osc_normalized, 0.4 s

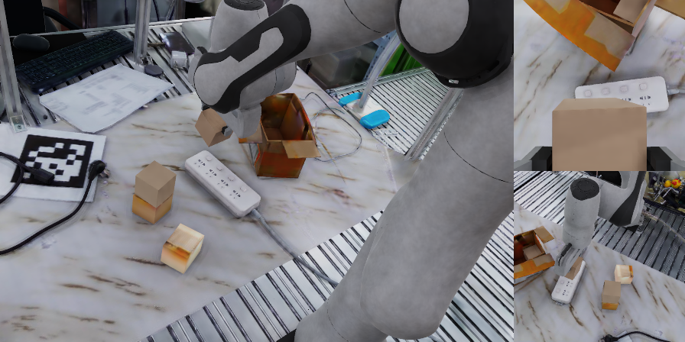R 486 -9 211, 8 -6 -100, -99 -9 -7, 62. Camera -90 470 815, 47 -54 -69, -56 -79 24

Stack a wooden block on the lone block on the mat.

[-0.198, 0.199, -0.047, -0.021, 0.083, 0.123, 0.46]
